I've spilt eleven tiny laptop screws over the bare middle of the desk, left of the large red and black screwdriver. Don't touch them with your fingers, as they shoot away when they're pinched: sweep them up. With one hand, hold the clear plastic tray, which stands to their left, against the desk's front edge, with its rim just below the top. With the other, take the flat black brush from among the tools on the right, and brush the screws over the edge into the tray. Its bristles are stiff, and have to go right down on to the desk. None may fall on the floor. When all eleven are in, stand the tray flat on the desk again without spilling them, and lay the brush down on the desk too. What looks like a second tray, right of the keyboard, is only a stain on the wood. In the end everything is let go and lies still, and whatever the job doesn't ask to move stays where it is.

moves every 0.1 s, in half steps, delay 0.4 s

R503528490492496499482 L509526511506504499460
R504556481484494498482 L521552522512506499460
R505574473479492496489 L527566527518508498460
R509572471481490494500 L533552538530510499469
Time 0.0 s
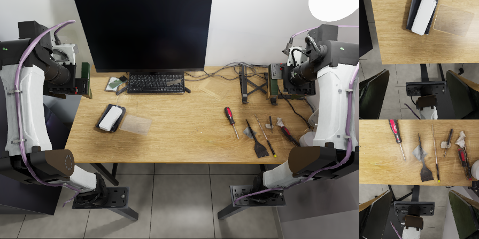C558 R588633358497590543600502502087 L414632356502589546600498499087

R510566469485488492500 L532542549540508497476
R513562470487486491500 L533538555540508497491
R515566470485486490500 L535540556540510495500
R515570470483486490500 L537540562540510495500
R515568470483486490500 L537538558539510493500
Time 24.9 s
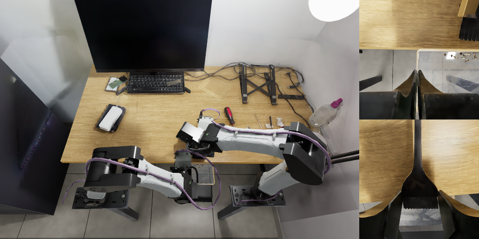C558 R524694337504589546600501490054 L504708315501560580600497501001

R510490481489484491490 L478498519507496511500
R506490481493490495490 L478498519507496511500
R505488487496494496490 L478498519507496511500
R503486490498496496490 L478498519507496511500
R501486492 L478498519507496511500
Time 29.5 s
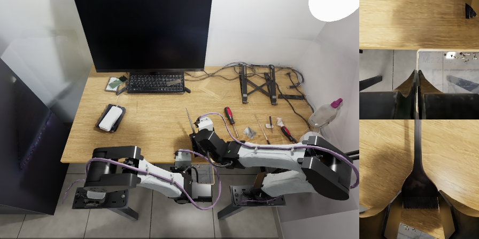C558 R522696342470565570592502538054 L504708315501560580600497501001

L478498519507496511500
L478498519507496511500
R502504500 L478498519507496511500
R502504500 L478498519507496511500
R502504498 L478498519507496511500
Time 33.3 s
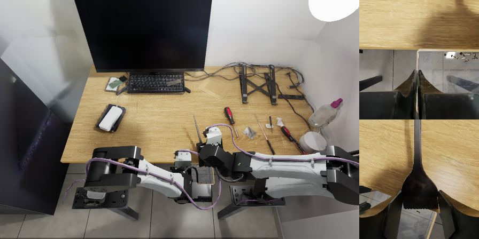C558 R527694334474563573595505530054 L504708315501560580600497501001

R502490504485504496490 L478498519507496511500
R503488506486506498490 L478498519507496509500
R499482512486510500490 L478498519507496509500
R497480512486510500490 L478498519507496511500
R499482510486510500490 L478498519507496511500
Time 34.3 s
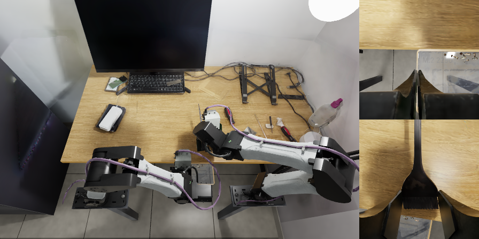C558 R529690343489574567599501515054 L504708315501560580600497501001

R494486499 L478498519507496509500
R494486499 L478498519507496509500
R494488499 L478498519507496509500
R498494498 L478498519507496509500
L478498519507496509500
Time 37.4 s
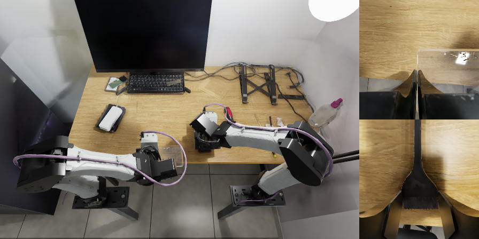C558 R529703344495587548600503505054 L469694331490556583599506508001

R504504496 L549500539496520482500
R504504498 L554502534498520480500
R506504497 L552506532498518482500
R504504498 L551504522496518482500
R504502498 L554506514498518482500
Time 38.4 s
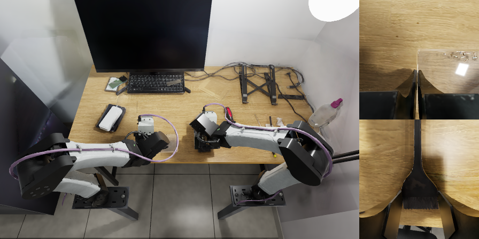C558 R529703344495587548600503506054 L465698346490557581599507508001

R504502498 L544518495496514486500
R502502498 L539514493497514488500
L538510494497514488500
L535506492495514489500
L535506492495514491500
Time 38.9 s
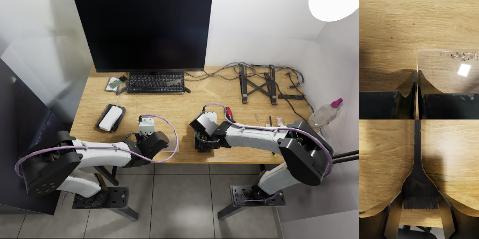C558 R529703344495587548600503506054 L466700348492557582600504507001

L535506492495514491500
L535506492495514491500
L533504490495514491500
L525502491495512495500
L519502494498508496500
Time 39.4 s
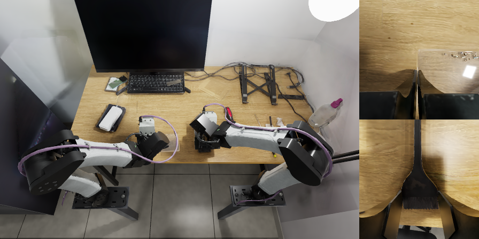C558 R529703344495587548600503506054 L467701348492557582600503507001

L513502494498506496500
L507502495
L504502498
hold
hold
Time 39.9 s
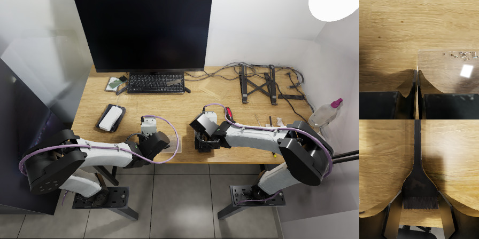C558 R529703344495587548600503506054 L470701347498558581600500502001

R502500498500500498518 L502500498500500500524
R502500500500500498518 L502498498500500500524
R502498500500502498516 L498494500500498500517
R502496500 L495488505
R502480500 L493472505
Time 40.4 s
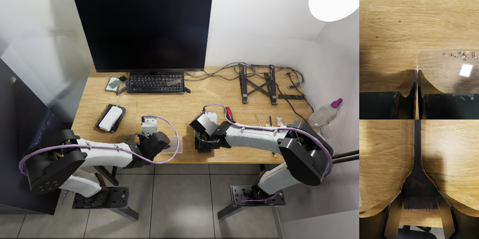C558 R529703344495587548600503506054 L471702347500559581600499501006

R502464502 L495454507504496500500
R500442504 L497432506504496500500
R495418509 L501414510506494497500
R497398510505502507500 L501398510507494495500
R503390508505502505500 L496396504506494497500
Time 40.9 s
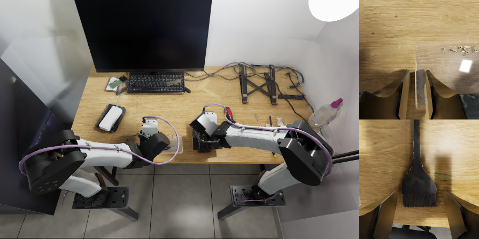C558 R531703343497588547600501506070 L470702345500561579600501499024

R510386503 L490392501504494500500
R516386500 L488388499504494502500
R516418496 L486416500504494502500
R513448494 L484448498502494502500
R511474493 L482472500502494504500
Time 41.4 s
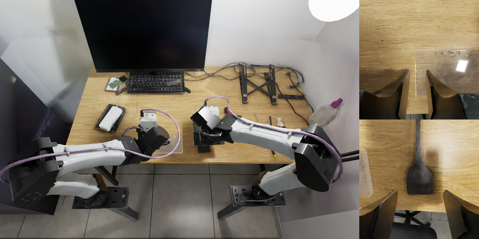C558 R530689344495588548600503505070 L472687346502560580600499499024

R506478497 L488476503504494500500
R500474502 L495470507508494497500
R498474504503498506500 L497468508507494495500
R496476504505498505500 L499468510507494495500
R495480505505498505500 L499474510507494495500
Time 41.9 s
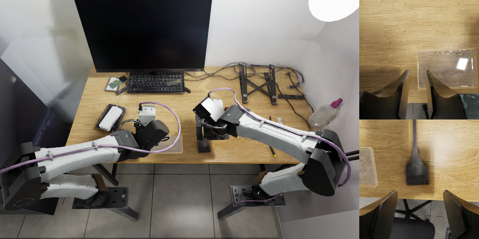C558 R532681343497588547600501505070 L471681345500561579600502498024

R496490502 L497486508506494497500
R496496502 L495496505
L496498502
hold
hold
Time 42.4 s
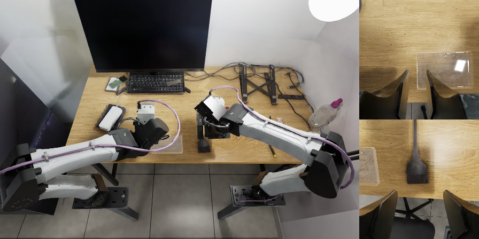C558 R532678344495588548600503505070 L471677346500559580600499500024

hold
hold
hold
hold
hold
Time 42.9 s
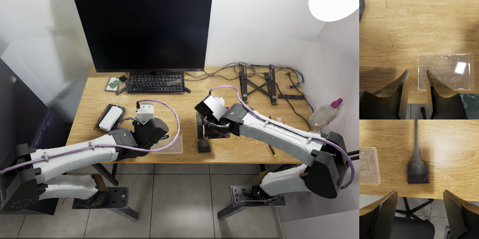C558 R532678344495588548600503506070 L470677346499559581600500501024

hold
hold
hold
hold
hold
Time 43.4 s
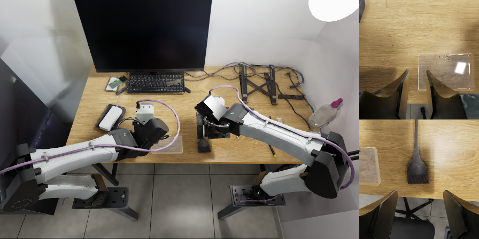C558 R532678344495588548600503506070 L470677346499559581600500501024

hold
hold
hold
hold
hold
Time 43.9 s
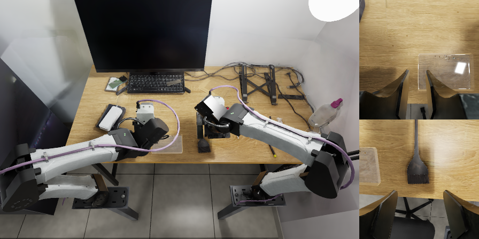C558 R532678344495588548600503506070 L470677346499559581600500501024

done
